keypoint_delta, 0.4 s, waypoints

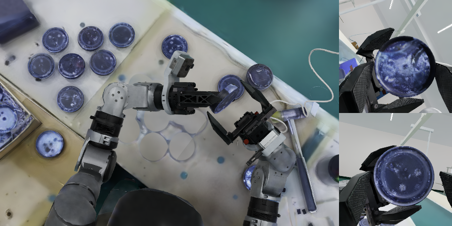R 105 732 179, -63 -54 55, 72 -16 67, 78. L 96 730 185, 88 -45 -14, -47 -85 -23, 64. Camera 973, 0 98 21, 100 0 0

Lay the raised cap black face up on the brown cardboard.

R496500501529492525475504475 L500500500511521506489479495
